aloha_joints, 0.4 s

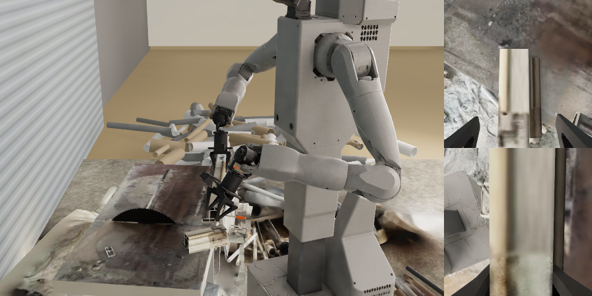R joints -17 -64 57 126 -31 -55 17, 340 -151 81, 13 35 -93, 92 -39 -2, 42. L joints -3 37 -15 -116 78 52 -56, 521 270 120, 57 4 -82, 7 -100 0, 70. Camera 1018 1694 892, -33 -88 -34, -94 35 0
[-0.058, 0.639, -0.258, -2.032, 1.364, 0.905, -0.979, 0.78, -0.299, -1.110, 0.998, 2.196, -0.540, -0.962, 0.299, 0.46]

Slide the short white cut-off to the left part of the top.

[0.016, 0.706, -0.378, -1.906, 1.338, 0.792, -0.877, 0.78, -0.340, -1.195, 0.987, 2.184, -0.527, -0.856, 0.400, 0.00]
